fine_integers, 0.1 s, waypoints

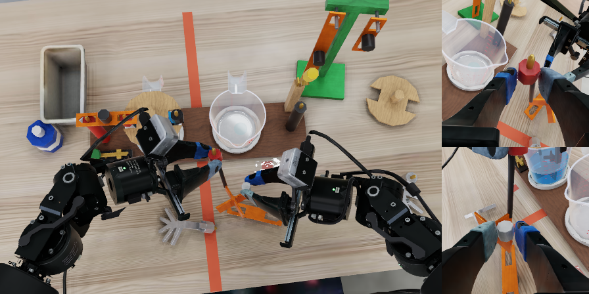R 238 -76 113, 33 87 -37, 87 -43 -24, 15. L 283 -22 153, 18 -93 -33, -88 -30 36, 19. Camera 132 -15 817, 24 -4 -97, -15 -99 0
23816,-7612,11317,-18840,-9680,-10642,1455,28277,-2151,15268,17794,-9549,9115,1941

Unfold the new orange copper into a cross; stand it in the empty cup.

23658,-7433,11467,-18719,-9701,-10592,0,28049,-2241,15464,17701,-9539,9072,0
